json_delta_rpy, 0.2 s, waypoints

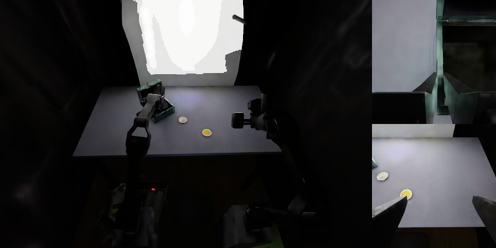R 356 -245 265, 75 1 -66, 1 -100 0, 86. L 578 232 55, 43 35 -83, 63 -78 0, 7. Camera -129 53 804, 64 -3 -76, -2 -100 2

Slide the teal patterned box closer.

{"left": {"position": {"x": 1.1, "y": -0.2, "z": -0.1}, "rotation": {"roll": 0.1, "pitch": 0.2, "yaw": -0.7}, "grip": 0.00}}
